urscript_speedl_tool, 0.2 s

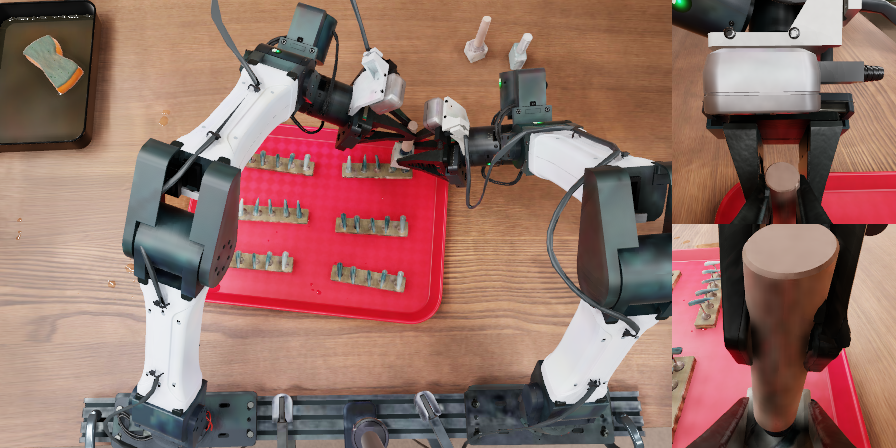R 106 807 358, -91 39 11, 15 6 99, 28. L 95 746 365, 92 34 -20, -18 -10 -98, 13. Camera 891, 0 96 29, 100 0 0

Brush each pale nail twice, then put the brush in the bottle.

speedl(in_tool([0.000, 0.000, 0.000, 0.00, 0.00, 0.00]), a=5) # right
rq_move(255) # right
speedl(in_tool([0.001, 0.002, 0.000, 0.00, 0.00, 0.00]), a=5) # left
rq_move(255) # left
